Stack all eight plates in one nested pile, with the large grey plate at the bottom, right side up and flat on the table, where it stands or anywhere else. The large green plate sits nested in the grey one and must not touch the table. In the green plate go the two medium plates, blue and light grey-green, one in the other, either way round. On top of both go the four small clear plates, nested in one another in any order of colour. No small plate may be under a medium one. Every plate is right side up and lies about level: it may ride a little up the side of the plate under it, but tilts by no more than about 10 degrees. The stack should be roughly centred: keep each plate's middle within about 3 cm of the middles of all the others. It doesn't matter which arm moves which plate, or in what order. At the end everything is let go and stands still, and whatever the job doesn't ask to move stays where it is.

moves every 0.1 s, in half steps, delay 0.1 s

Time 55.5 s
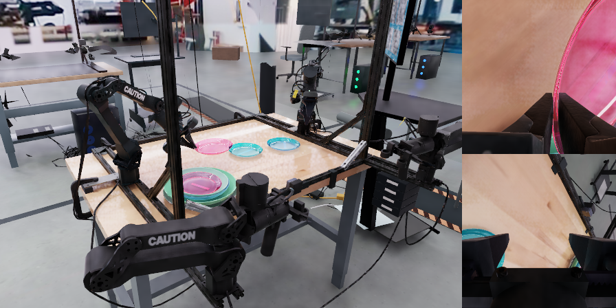C524 R586618594489574434488433426080 L468635551569572498572431502004

L483502338499584502497
L470500356498578499497
L465496387498562499497
L474496433498538499497
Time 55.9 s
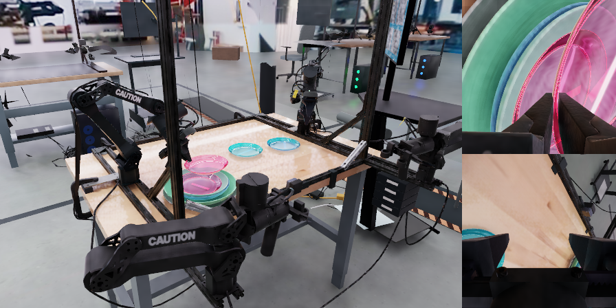C524 R586618594489574434488433426080 L465635521558572462562431464004

L488498472500516500497
L498498496
hold
hold
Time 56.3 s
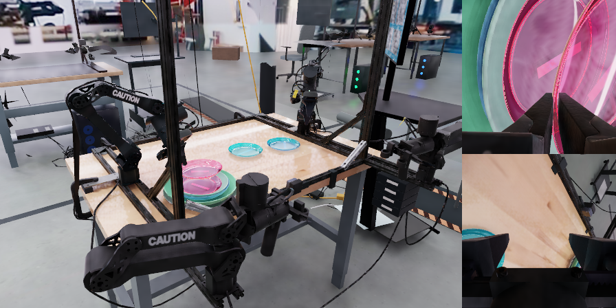C524 R586618594489575434488433426080 L462634515553572455557430457004

hold
L500514500
L502524501
L503530500498498499497
L501530498
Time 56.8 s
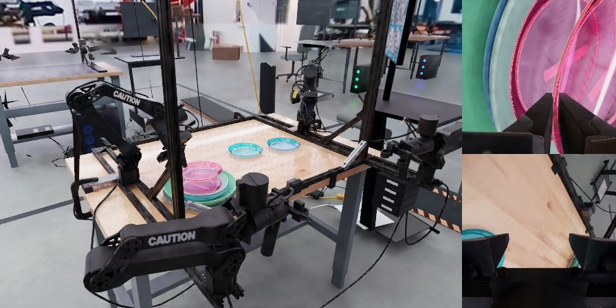C524 R586618594489575434488433426080 L462636515553572455557430457004

L500532500
L500530500
L502514497500500500514
L505498493500500500510
